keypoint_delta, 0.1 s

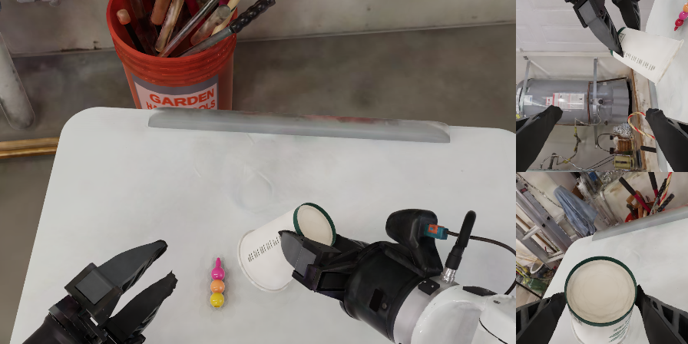R 49 651 325, -56 46 68, 77 59 24, 57. L -103 612 272, 66 0 75, 0 100 0, 83. Camera 777, 0 85 53, 100 0 0

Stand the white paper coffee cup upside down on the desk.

R490495499515530497508500499 L500500500500505500500496500
